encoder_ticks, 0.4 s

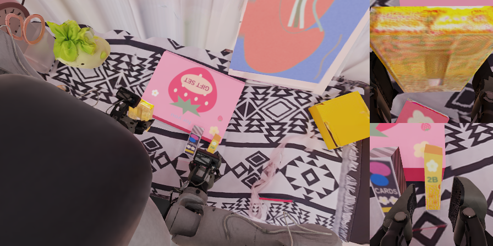R joints -21 -51 -46 -122 56 57 -88, 303 -127 112, 87 12 -48, 14 -99 0, 37. L joints 21 -49 35 -124 -61 56 67, 300 144 93, 68 -4 -73, 2 -100 7, 86. Camera 182 -94 1009, 18 10 -98, 52 -86 1
1803,1466,1529,655,2688,2700,1051,37,2283,1489,2449,638,1354,2688,2806,86

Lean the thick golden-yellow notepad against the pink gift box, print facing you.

1803,1466,1529,655,2688,2700,1051,38,2313,1429,2446,681,1253,2654,2918,45
